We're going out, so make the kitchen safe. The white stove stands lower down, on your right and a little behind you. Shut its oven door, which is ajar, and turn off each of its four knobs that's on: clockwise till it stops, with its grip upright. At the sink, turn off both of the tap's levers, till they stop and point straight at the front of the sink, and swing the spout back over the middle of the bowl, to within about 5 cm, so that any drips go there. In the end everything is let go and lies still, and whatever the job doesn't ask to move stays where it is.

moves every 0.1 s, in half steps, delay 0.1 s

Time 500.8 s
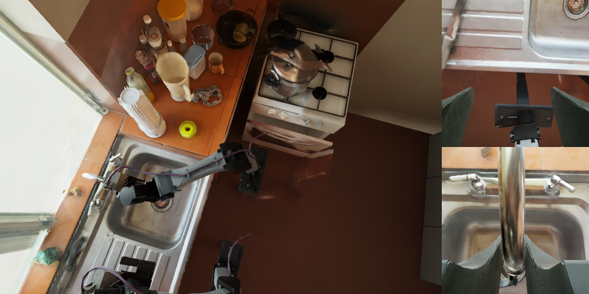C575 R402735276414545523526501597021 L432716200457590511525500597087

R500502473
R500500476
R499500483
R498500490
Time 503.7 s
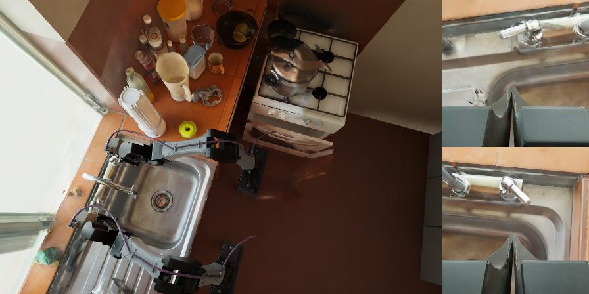C575 R392757309417554514518502598000 L372762245426558534542500591000

R487500532 L476480521505500507500
R500496530 L487480518503500506500
R503496530 L487478518503500506500
R504502531504504498500 L487480518503500506500
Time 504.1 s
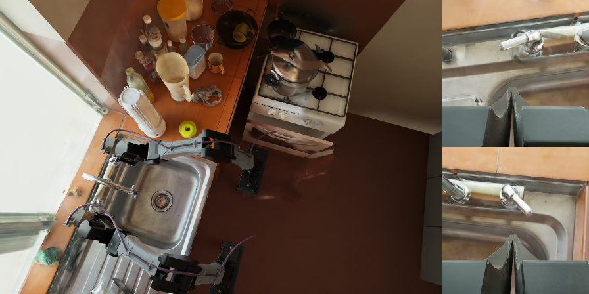C575 R388758309417554513517502598000 L369761246426558534542500591000

R504502531504504498500 L488482516503500506500
R506502527504504498500 L492488512
R505500515 L495492506
R503500506 L496496502
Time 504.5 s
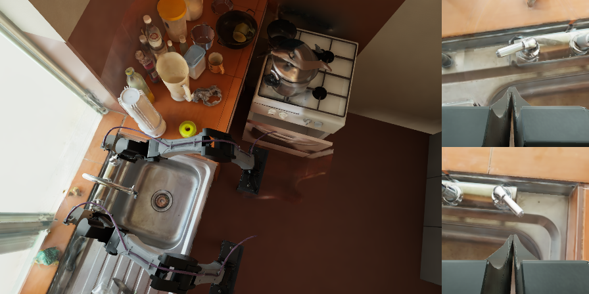C575 R388758313417554515519501598000 L368760248425556535542500591000

L497496500
L499498501
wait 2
R489508506 L479506505
R477516514 L459512509
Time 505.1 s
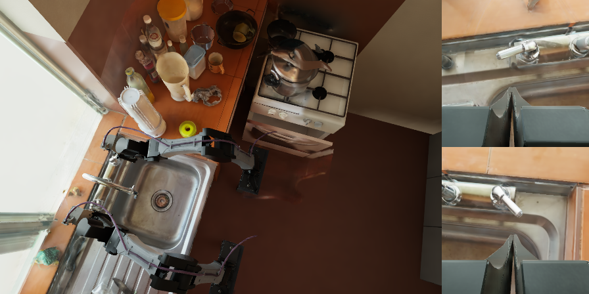C575 R388758313417554515518501598000 L367759249424555535542500591000

R454528524 L435524512
R442540531501502499500 L423536511
R434546534 L414538509
R432546533 L413538507
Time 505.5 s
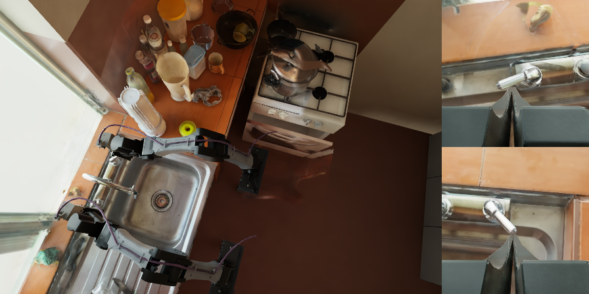C575 R381762317417553517520500598000 L355762253424554535542500591000

R439544526 L426538501
R449542521 L440538495
R467540510 L464542486
R480538504 L478542483
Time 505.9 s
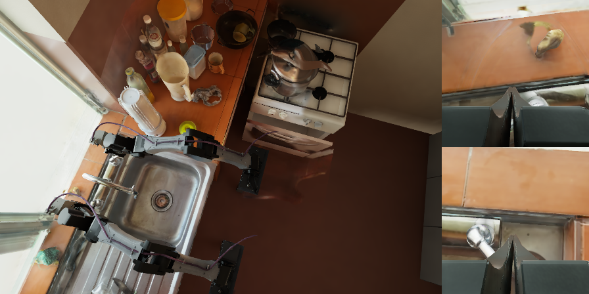C575 R372769322418554518521499598000 L344769257424554535542500591000

R487536499 L486540482
R484534499 L486532482
R487528499 L489522482
R490524499 L492518482
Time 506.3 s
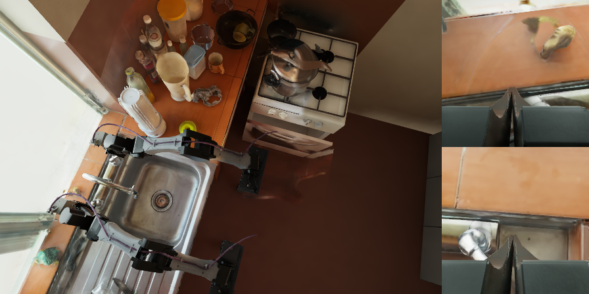C575 R370774323418554518521499598000 L342775257424555534541500591000

R496524499 L502512480
R496528499 L512514475
R502526491 L528520472498502493500
R511526485 L539510468498502493500
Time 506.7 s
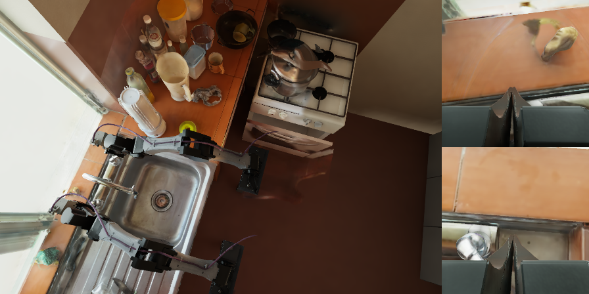C575 R369774323417553518521499598000 L341776258423553535541500591000

R519524476 L549512469497502492500
R527526473 L552518472495502490500
R535524470498500493500 L557524476497502489500
R539524463500500492500 L558528480495502488500
